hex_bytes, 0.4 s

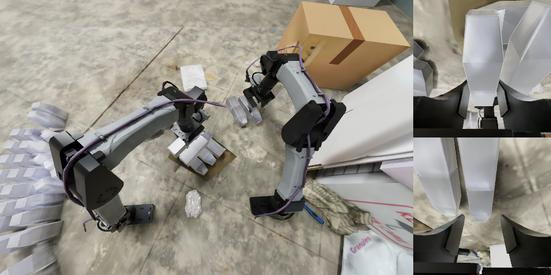R 280 534 387, -6 99 10, 90 0 45, 72. L -87 520 193, 3 100 3, 75 -1 -66, 49. Camera 613, 3 93 37, 100 -3 0

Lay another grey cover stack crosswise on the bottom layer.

7D07F88BD80280E8002B47ED7F67F98007E97FB81D
